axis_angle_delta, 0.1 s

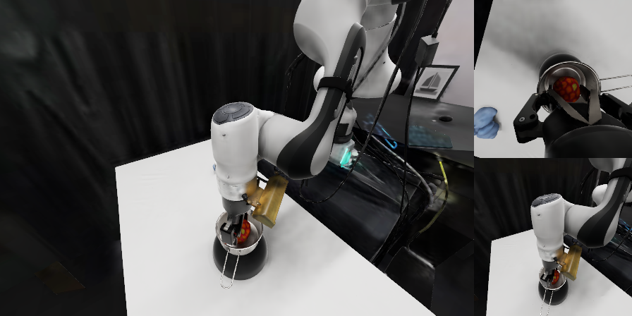R 563 115 99, 0 0 -100, 83 55 0, 67. Camera 713 357 540, -43 -70 -56, -85 53 -2

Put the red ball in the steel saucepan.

position: -0.1 0.0 0.1; gripper: 6.9
